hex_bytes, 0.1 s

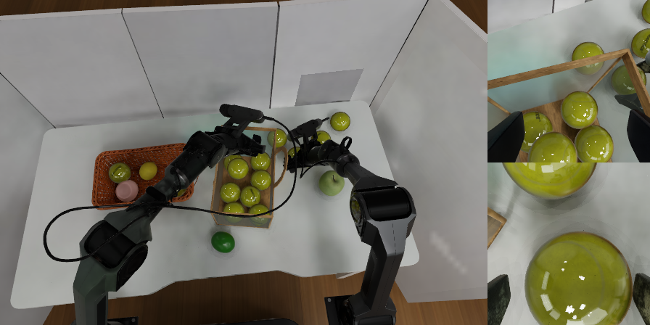R 166 918 455, -27 90 35, 87 7 49, 85. L -7 747 430, 35 78 52, 92 -17 -36, 79. Camera 956, -1 90 43, 100 1 0

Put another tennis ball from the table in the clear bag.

8037FD81C7FC8077FC7FB7B879B7597E37D07E5316
